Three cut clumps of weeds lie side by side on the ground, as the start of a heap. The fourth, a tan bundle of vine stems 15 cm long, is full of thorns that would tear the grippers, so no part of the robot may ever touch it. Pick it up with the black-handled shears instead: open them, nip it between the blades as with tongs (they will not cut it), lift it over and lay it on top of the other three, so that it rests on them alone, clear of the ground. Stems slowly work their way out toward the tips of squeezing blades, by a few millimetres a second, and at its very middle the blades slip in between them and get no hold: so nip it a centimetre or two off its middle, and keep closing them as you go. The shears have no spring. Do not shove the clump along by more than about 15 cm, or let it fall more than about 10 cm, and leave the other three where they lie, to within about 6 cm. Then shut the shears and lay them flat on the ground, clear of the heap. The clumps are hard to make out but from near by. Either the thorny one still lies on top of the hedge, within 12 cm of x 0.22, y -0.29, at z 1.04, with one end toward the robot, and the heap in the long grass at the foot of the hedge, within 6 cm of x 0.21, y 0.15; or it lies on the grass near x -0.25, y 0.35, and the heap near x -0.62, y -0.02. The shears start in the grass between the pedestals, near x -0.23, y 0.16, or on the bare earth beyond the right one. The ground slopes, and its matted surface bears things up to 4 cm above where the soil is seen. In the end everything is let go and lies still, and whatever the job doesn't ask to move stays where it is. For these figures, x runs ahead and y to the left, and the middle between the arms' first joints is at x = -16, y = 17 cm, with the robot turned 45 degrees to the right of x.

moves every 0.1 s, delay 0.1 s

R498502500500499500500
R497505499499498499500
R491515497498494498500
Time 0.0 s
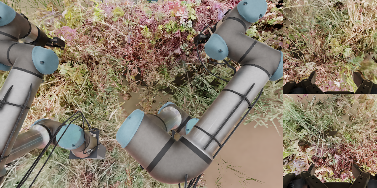C560 R578637397497588548400499494087 L393638388495588547400498493088

R485524495497490496500
R475540491495483493500
R467554487494477491500
R458568482492471488500
R452579478491466487500
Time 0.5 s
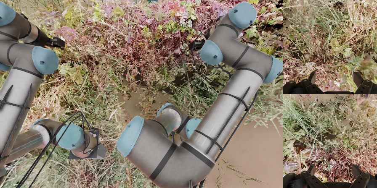C560 R572646395495590544402504481087 L393638388495588547400498493088

R448587474489462485500
R445591471489460485500
R445594469488458485500
R445595467488457485500
R446595467488456485500
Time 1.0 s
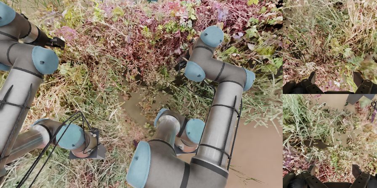C560 R557671387494595532418514445087 L393638388495588547400498493088

R447596467488455485500
R447596466488455486500
R448596466488455486500
R448596465488455487500
R449596463488455488500
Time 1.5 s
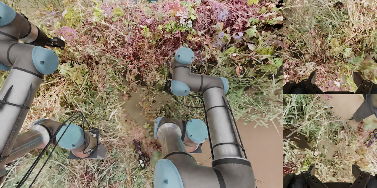C560 R541700377497598518454515412087 L393638388495588547400498493088

R450596461488455490500
R451596458488455491500
R453596455488455492500
R455595452488454492500
R456593449488454493500
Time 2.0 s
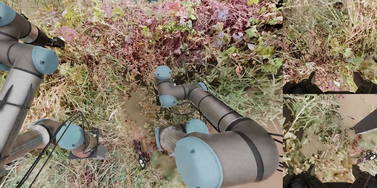C560 R527729365503600506500506400087 L393638388495588547400498493088

R458591447488454493500
R459589446488453494500
R460587445489453494500
R461587446490452495500
R461587447491452495500
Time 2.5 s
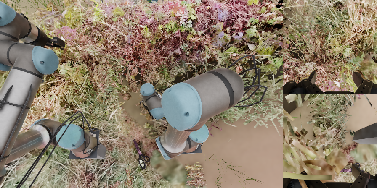C560 R514756350510599497547493412087 L393638388495588547400498493088

R462588447492452496500
R461589448493452496500
R463591446494452497500
R465593445495452498500
R470594441497452500500
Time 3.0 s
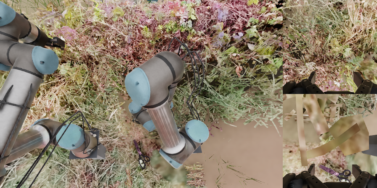C560 R503782334516599495583484446087 L393638388495588547400498493088

R475594437497452501500
R484591432498452503500
R492588427498452505500
R505581423497452507500
R515574420497452509500
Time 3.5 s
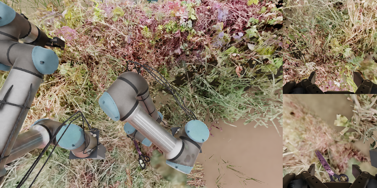C560 R496810315516599500598484493087 L393638388495588547400498493088

R525561422496455510500
R531550426496457511500
R532535437497464510500
R531525447497469509500
R525515461498478507500
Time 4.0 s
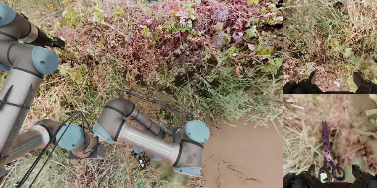C560 R503827293505600502592494538087 L393638388495588547400498493088

R519509473498484505500
R513504483499490503500
R508502490499495502500
R504501495
R502501497
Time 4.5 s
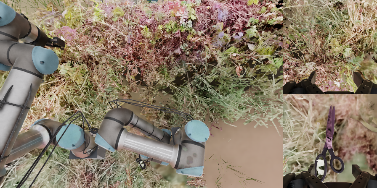C560 R509830285500600500585500552087 L393638388495588547400498493088

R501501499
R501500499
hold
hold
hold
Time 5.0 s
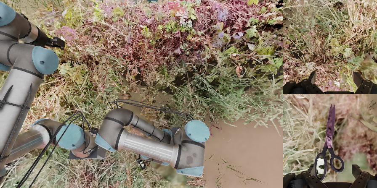C560 R509830285500600500585500553087 L393638388495588547400498493088

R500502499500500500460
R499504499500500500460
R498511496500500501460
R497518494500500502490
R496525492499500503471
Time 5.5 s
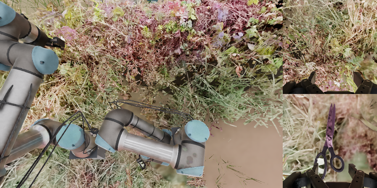C560 R509831284499600500585501553067 L393638388495588547400498493088

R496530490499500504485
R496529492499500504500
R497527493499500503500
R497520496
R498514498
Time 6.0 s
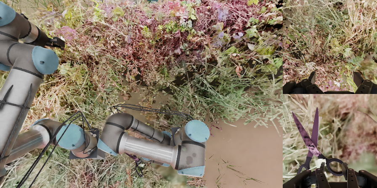C560 R508839282496600499585504553045 L393638388495588547400498493088

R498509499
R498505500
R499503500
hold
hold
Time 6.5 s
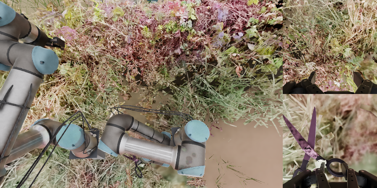C560 R508842281496600498585505553045 L393638388495588547400498493088

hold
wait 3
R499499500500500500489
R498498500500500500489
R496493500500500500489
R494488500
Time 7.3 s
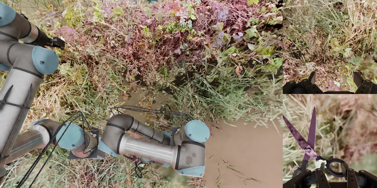C560 R508842281495600498585505553040 L393638388495588547400498493088

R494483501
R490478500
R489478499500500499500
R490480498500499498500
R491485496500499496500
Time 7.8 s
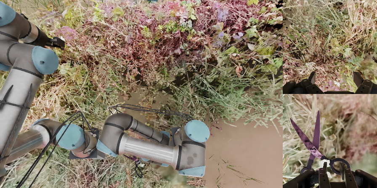C560 R506837281496600498585505553033 L393638388495588547400498493088

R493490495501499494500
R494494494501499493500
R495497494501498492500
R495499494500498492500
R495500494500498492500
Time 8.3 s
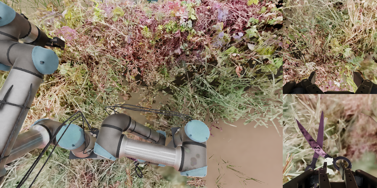C560 R504835279502600499584499554033 L393638388495588547400498493088

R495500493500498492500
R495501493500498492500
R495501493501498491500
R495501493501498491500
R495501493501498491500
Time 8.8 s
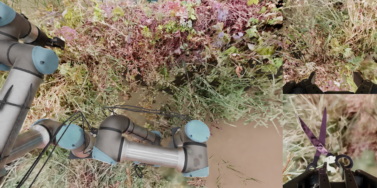C560 R503835277511599499583492555033 L393638388495588547400498493088

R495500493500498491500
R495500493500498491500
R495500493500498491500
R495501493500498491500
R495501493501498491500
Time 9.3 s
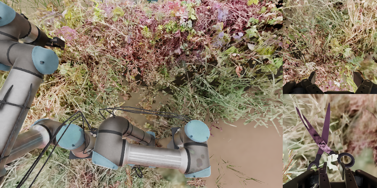C560 R502836275520598500580483557033 L393638388495588547400498493088

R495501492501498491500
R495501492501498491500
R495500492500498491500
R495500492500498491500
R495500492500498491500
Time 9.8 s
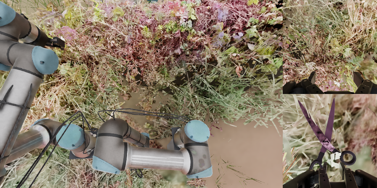C560 R501837273530595501577475558033 L393638388495588547400498493088

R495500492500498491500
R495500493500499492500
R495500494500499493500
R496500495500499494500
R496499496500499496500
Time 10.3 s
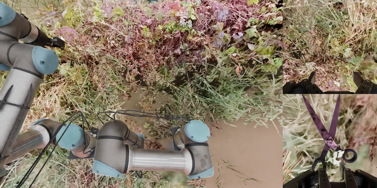C560 R500837270538592502574468560033 L393638388495588547400498493088

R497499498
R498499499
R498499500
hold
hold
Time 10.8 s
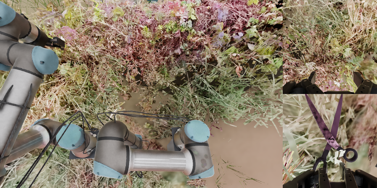C560 R499837270541591503572466560033 L393638388495588547400498493088

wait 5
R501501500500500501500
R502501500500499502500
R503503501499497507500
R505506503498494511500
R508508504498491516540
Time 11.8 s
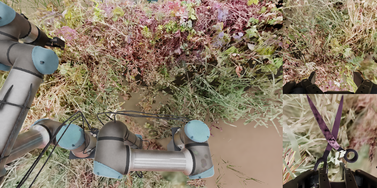C560 R499837270538592503573468561033 L393638388495588547400498493088

R509509506497488520540
R509509507497487523540
R510508507496486525540
R509506507497487523540
R509504506497488521525
